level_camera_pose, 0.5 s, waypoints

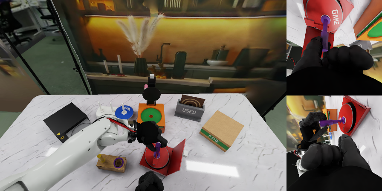R 20 616 146, 8 85 52, 66 34 -67, 0, tips 15 -142 183, 12 -160 185, 10 -130 121, 20 -128 110, 29 -125 98. L 57 583 249, 25 89 -39, 83 1 56, 17, tips -36 142 181, -36 180 182, -16 137 116, -2 136 108, 9 134 100. Camera 702, -2 71 71, 100 2 0
R505654287508585552566534433000t500500500i500500500m500500500r500500500l500500500 L514646312525589461583501556017t500500500i500500500m500500500r500500500l500500500

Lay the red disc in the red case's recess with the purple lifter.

L515650313525589461583501556000
